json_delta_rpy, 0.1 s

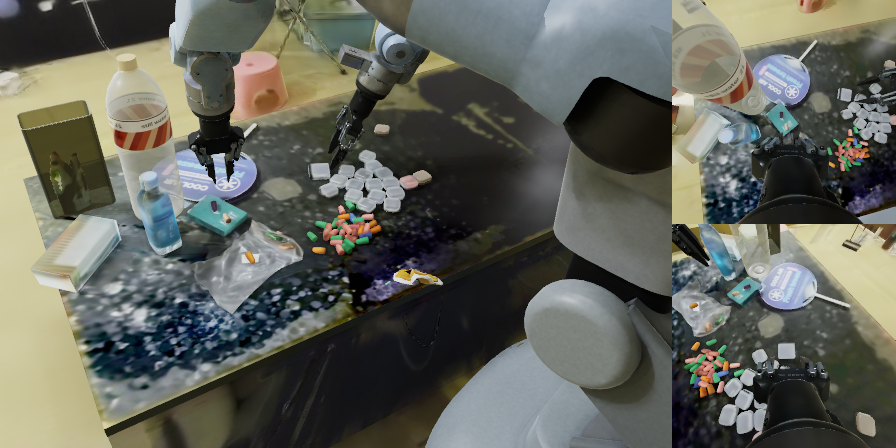R 653 -94 42, 28 33 -90, 76 -65 -1, 61. L 650 192 127, 21 -12 -97, -49 -87 0, 21. Camera -129 682 762, 54 -55 -64, -71 -71 1

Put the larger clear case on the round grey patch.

{"right": {"position": {"x": -0.9, "y": 0.3, "z": -1.3}, "rotation": {"roll": -0.2, "pitch": 0.1, "yaw": 0.1}}, "left": {"position": {"x": -5.7, "y": 2.7, "z": 4.8}, "grip": 0.21}}
